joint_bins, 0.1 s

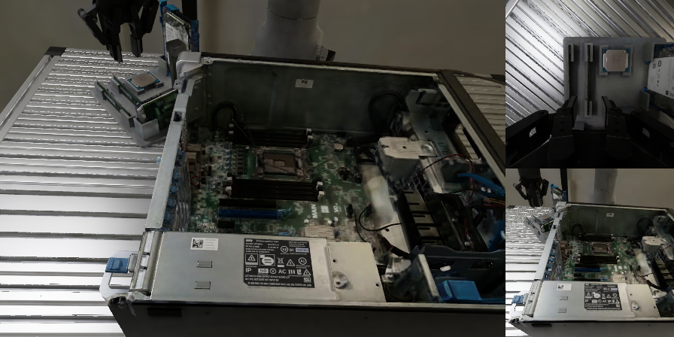R joints -21 -13 -15 -165 -18 153 46, 290 -203 134, -2 -8 -100, -94 34 -1, 30. Camera 722 256 465, -64 -27 -72, -46 88 8

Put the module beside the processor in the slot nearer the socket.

128 131 128 128 128 130 128 89
